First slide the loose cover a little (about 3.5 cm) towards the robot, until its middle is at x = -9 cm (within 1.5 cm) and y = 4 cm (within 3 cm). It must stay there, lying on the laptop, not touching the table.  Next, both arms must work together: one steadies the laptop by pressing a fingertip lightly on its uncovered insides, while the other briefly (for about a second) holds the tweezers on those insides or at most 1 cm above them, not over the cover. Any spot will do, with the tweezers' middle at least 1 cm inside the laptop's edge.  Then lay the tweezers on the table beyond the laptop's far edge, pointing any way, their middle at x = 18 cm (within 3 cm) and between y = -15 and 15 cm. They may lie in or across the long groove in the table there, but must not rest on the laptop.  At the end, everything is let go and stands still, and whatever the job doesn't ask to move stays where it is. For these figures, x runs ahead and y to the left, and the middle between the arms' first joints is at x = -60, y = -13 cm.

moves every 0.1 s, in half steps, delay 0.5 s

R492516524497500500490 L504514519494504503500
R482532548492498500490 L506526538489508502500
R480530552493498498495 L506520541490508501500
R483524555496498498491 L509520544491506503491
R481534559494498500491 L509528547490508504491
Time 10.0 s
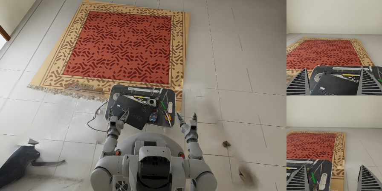C560 R585789379502536593600500498119e565770220 L464785383509535593600497492118e448769223

R481536562492498500495 L508528550490508504500
R481534562493498498491 L507526548491508503500
R480534563493498498491 L510530548490508501500
R481536562493498498495 L507532545489508502500
R483536560494498500490 L507530545490508504493
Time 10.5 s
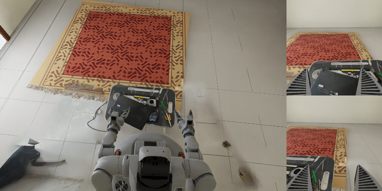C560 R580798390500542591600500500098e567780234 L465792392513545588599499486109e444779239

R483540560494498500490 L507532545490508504493
R481540559492498500495 L509534544489508502500
R481540559492498500491 L509534544489508502496
R481540559493498498491 L509534544489508502500
R481542556493498498495 L506536541489508502500
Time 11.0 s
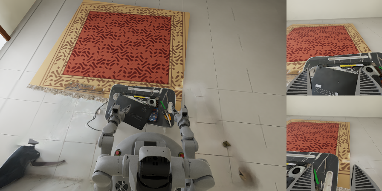C560 R575808404499548588600500502084e567788253 L467801403517554583598500480106e438785260

R483542555493498498491 L504536540489508502495
R484544556494498500491 L503538541489508505495
R484542556494498500495 L502538540489506505500e453468567
R481544556493498501490 L499538540489506505500e460468565
R481544556493498501490 L493538542489506505500
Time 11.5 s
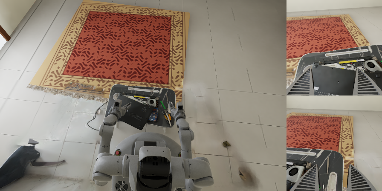C560 R570820418497555584600500504068e566790269 L469810413522562575596500473098e432785277

R480544555494498500496 L500534541490508504500
R480546552494496500491 L503534541490508504492
R484548548493498498491 L502534540490506504492
R486542541494498500495 L500530535491506503500
R489526532 L498518527494504500500e482472536
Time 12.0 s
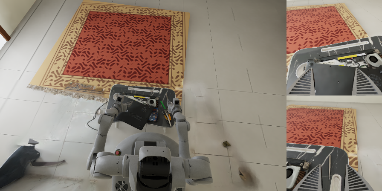C560 R567833430496561579600500505048e565790282 L470822421524571567594500467093e424779291

R492522524497498500491 L497514523496502501500e482472531
R491522520496498501491 L494514520494502503500
R491518520497498500495 L497512517496504501500
R491514517 L500508514
R493512513499498501500 L500508511497502500500
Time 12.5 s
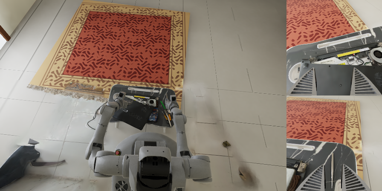C560 R564844440495565576600500506039e564788293 L472831429527577559592498461084e421773304

R493510510 L501508510
R495506510 L498504510499502501500
R495506510500498500500 L500504508e487478515
R494506508 L497504508499500501500e485476517
R494506508497500500500 L491502511
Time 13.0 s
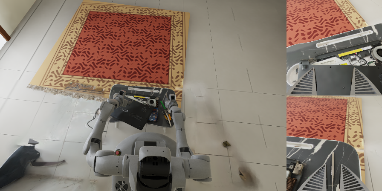C560 R564850443494567574600500507029e564787298 L472834432527579555591498459084e419768310

R494504505 L497500508
R496500504 L501500504
Le496492507
Le496492507
L496498504
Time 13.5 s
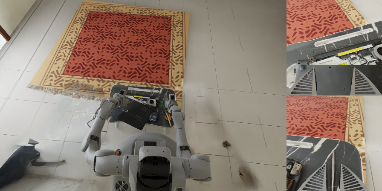C560 R563852445494568573600500508029e564786300 L472836433527580553591498458084e417765313

hold
hold
hold
hold
hold
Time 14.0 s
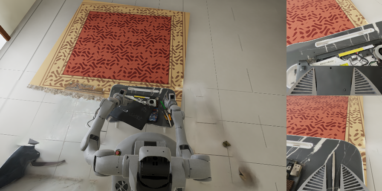C560 R563852445494568573600501507029e564785301 L472836433527580553591498458084e416764313

hold
hold
hold
hold
hold
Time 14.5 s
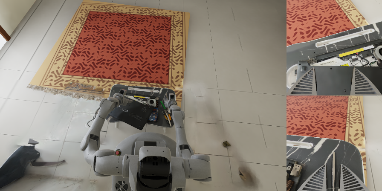C560 R563852445494568573600501508029e564785302 L472836434527580554591498458084e417763315

hold
L513508523496502501500
L524516549
L525514570499498501500
L525518570499498501500
L524516557
L517520550499500501500
L517536542e534474548
L510532529499498501500
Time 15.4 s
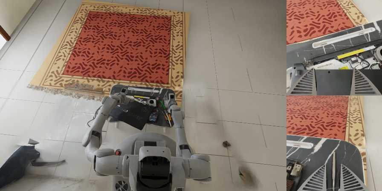C560 R563852445494568573600501508029e563785302 L475841440526582551590497458084e421761322

L501520518
L500514500
L496512490
L489508483
L486504480500498503500
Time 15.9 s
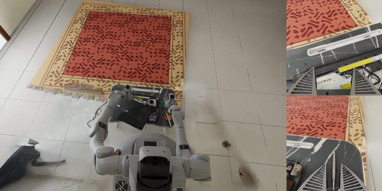C560 R563852445494568573600501508029e563785302 L480849450525584549591497458084e428757333

L484504474499492501500
L485504470497486500500
L485508464497484500500
L491510462497484500500
L491512462497484500500
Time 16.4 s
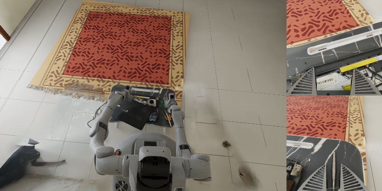C560 R563852445494568573600501508029e563785302 L479851449524583550591498459084e429759331

L493512460499484499500
L497510467499490499500e497518473
L502510473497494500500e492506486
L493500496
L498494504
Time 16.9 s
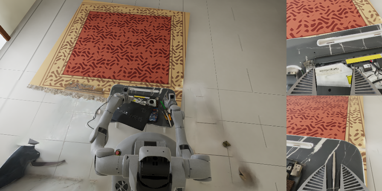C560 R563852445494568573600501508029e563785302 L473850444516584553596498473084e428765325

L504480513
L505468517
L504476513e495484515
L501490504e493488507
L494498503
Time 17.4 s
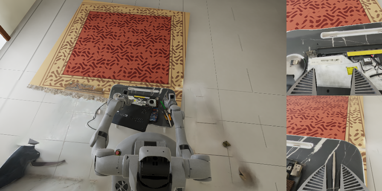C560 R563852445494568573600501508029e563785302 L472851440513584553598498479084e428768321

hold
hold
hold
hold
R500506494 L511502509510500496460
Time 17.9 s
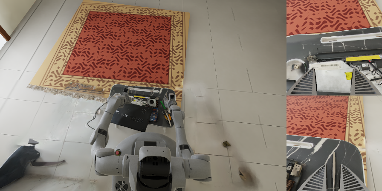C560 R563852445494568573600501508029e563785302 L473847442513584553598498479084e428766323

R502514487 L522504515520502495460
R502520487 L524510513521502496460
R502520493 L524510513521502496460
R503518497500500500490 L518508510523502495468
R503514497500500500490 L511508506523502495492
R503508497501500499475 L503508500513500499500
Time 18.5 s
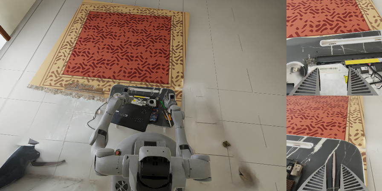C560 R563853444494569573600501508029e563786301 L476846444516580558598497478041e427767321

R501504499501500499481 L500506497
R503504497
R503504497
R503504497
R503504497
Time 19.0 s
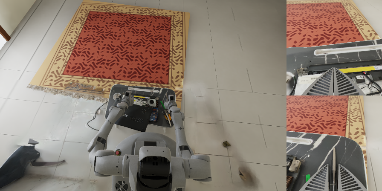C560 R563856444494568573600501508003e564786300 L480848447519568571597497476000e426772313

R503492497
R503480497
R503482500
R500482500
R497482500
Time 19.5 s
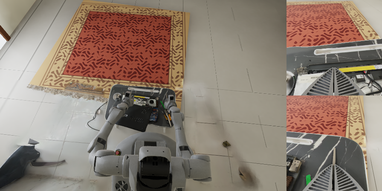C560 R563856444494568573600501508001e563786300 L480848447519568571597497477000e426772312

R496480501
R496484501
R496484501
R496484504
R496484504
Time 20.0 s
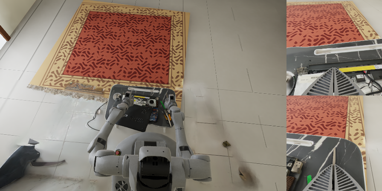C560 R563852443494568573600500507001e563786300 L480848447519568571597498477000e426772312

R496482504
R497482506
R497488506
R498490507
R498490507
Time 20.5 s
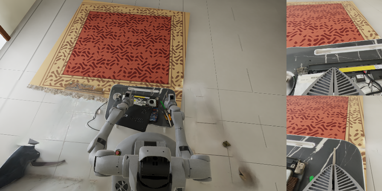C560 R562850443494569573600500508001e563786299 L480848447519568571597498477000e426772312

R500492506
R498492504
R498494504
R500496503
hold
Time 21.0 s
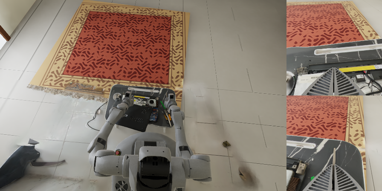C560 R562849443494568573600500508001e563786300 L480848447519568571597498477000e426772312

hold
hold
R473490498500492500499
R444480496500484500499
R431480494500484500499
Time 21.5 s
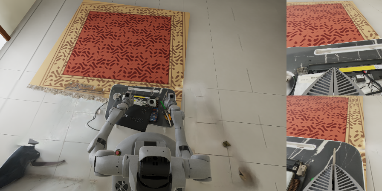C560 R562848443494568573600500508001e563786300 L480848447519568571597498477000e426772312

R432486495500488500499
R428488494499488501499
R453492497500492503499
R453498497501492501499
R439502494500488500499
R434504494499488501499
R460500499500492500499
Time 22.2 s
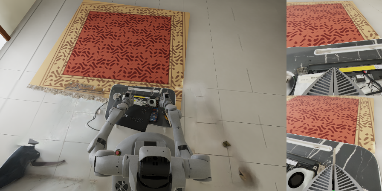C560 R545844442486568572598500519001e562786300 L480848447519568571597498477000e426772312

R468506498500492500499 L502506493
R469512499501492501499 L502512490
R472514499501492501499 L502514490
R476510498500492500499 L502512493
R482508498500494500499 L502512493
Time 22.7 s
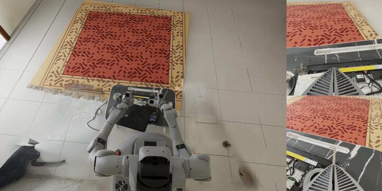C560 R533844441480568570596500527001e560785301 L480848447519568571597498477000e426772312

R490504501 L500508494
R494508500500496500499 L497508494
R492510500500492500499 L496508496
R494510500500492500499 L496508496
R496510501499494501499 L497508494
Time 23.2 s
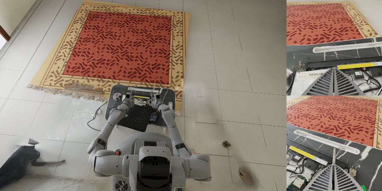C560 R527847440476568569594500533001e560785301 L481850445519568571597498476000e426773311

R494510500500494503499 L497508494
R492508500501494501499 L497508494
R494506497 L496506496
R496504498 L496506496
R496502498 L497506497
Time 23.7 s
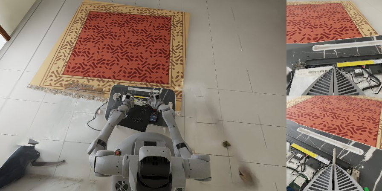C560 R526849440473569568593500537001e562785302 L481851444519568571597498477000e426774310

R496502498 L497506497
R496500498 L497506497
R496500498 L497506497
L497506497
L497506497
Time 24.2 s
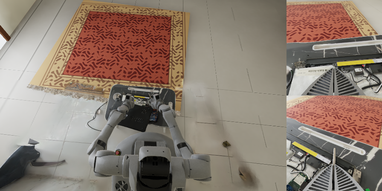C560 R525850440471568567592500540001e564785303 L481852444519567572597498477000e425774309

L497506497
L497506497
L497506497
L497506497
L497506497
L497506497
L497506497
L497506497
L497506497
L497506497
L497506497
L497506497
R501494516502494496499 L495490489499502501514
R500486533503490492499 L492474480499502501509
R510476560507492490499 L489452474500500500514
R512476574507492490499 L490442466499500499507
R511482561506494492499 L492454471499500499505
R511488561506494492499 L494456473499500499510
R507500557504494493499 L492454474499500499509
R510500557504496493499 L492456477500502500506
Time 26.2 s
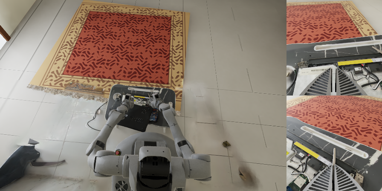C560 R524849445469568566589497545001e565783307 L479846441518567572597499476010e423773307

R504494540504496496499 L498474483
R502500528504496496499 L498478486499500499509
R502510523504496493499 L498478489499500499509
R502512520504496493499 L499478490499500499506
R501508518504496496499 L499482490
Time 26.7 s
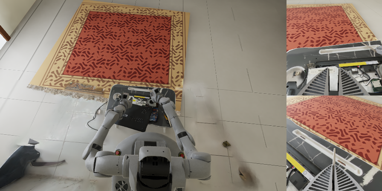C560 R525849458470568567586490549001e565777318 L476834435519567572597498476021e419772302

R504506516 L500484492
R501504513502496496499 L503492494
R498504510503494494499 L504498496
R498502507504496493499 L503500497
R500504506504496496499 L503500497
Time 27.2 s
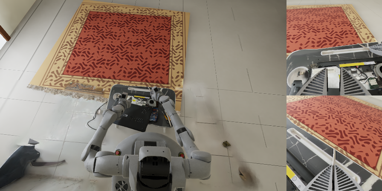C560 R525853462469567567584486552001e564773324 L475828433518567571597498477029e418772300

R500506506504496496499
R503502506 L504498499e490490504
R504496507 Le490490504
R504496504 L496496504
R503496503
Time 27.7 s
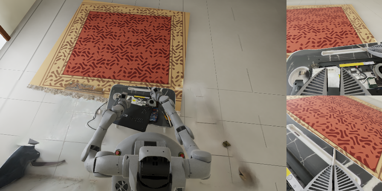C560 R525855463469567567582483555001e563772325 L475828432518568571597498477029e417772300

R503496503
R504498502
hold
hold
hold
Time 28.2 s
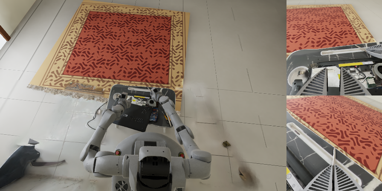C560 R525855464469567568581481556001e563771326 L475827432519568571597497476029e416771300

hold
R500502500500500500515
R501502501500500500515
R500500500500500500512
R497496503
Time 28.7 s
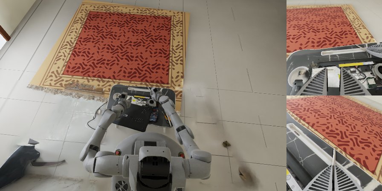C560 R525855464469567568581481556001e563771326 L475827432519568571597497477029e416771300

R499496501
R500500500
hold
R500490500
R500480500
R506468483496504504508
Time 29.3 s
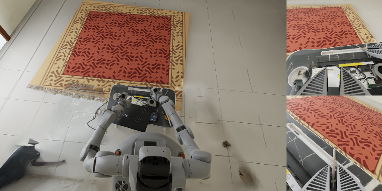C560 R525855464469567568581481556014e563772325 L475827432519568571597497477029e416771300

R512462466493510510508
R517442454491512514509
R514430448491512514506
R513430458491512514507
R508438468491512514505
R502466482494506508500
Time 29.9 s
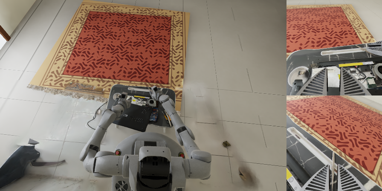C560 R526848462470567568583483554020e565774323 L475827432519568571597497477029e416771300

R497490491
R497502494
R497500497
R497502497
R497502497
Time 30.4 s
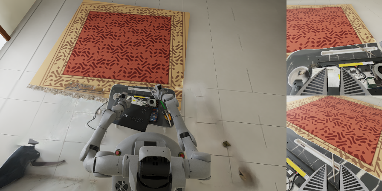C560 R529832454469568567588494546028e568778317 L475827432519568571597497477029e416771300

hold
hold
hold
hold
hold
hold
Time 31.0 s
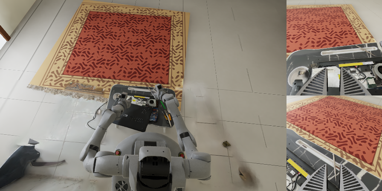C560 R529832454469568566588495547028e568778317 L475827432519568571597497477029e416771300

hold
hold
hold
hold
hold
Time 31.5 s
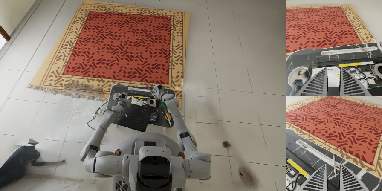C560 R529832454469568566588495546028e568778317 L475827432519568571597497477029e416771300

hold
hold
hold
hold
hold
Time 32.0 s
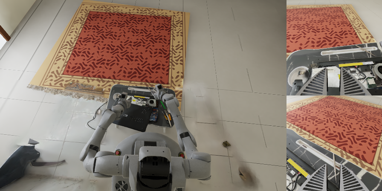C560 R529832453469568566588495546028e568778317 L475827432519568571597497477029e416771300

done
